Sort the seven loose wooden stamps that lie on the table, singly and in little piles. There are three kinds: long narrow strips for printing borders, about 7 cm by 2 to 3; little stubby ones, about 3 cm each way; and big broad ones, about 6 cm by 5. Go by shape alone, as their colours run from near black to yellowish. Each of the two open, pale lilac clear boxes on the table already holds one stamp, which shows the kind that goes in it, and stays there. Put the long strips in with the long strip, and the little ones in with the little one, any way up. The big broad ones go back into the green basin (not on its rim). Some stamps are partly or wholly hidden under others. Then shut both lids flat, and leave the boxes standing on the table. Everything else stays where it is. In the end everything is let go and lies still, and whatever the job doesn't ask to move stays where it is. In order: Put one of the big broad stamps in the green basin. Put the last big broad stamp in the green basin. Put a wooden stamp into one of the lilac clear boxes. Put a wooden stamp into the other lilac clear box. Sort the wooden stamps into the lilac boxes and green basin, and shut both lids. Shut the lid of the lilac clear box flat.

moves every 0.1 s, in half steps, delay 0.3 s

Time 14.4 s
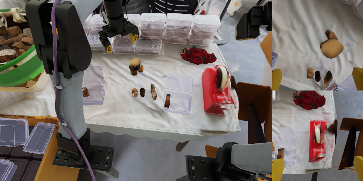C555 R584567331505587548599501488093 L486603370503600509588494548091

L526534508502490499500
L513518502500494500500
L504510495
L500508493
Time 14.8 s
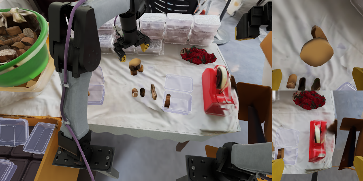C555 R584567331505587548599501488093 L496615372505600508585491552091

L498510489496498505500
L498510489496498505500
L498510489496498505500
L498508492
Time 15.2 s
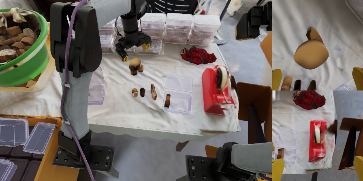C555 R584567331505587548599501488093 L497615373507599510584489553091

L496506493
L493504497
L493502497
L496500498
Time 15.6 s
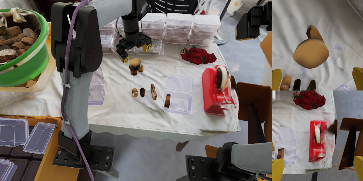C555 R584567331505587548599501488093 L498616372506599509583490554091

hold
hold
hold
hold
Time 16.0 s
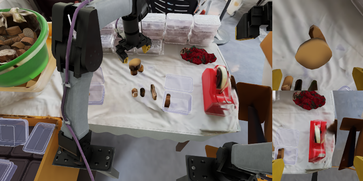C555 R584567331505587548599501488093 L497617372505600508583492554091

L498520504496500500500
L494542506490500503500
R480518502496496498500 L494564506487500505500
R461536505492492498500 L498576504485502506500
R422566509486488497492 L499548505492502502500
R400582513484488496492 L500522507
R388590515484492496470 L501500509
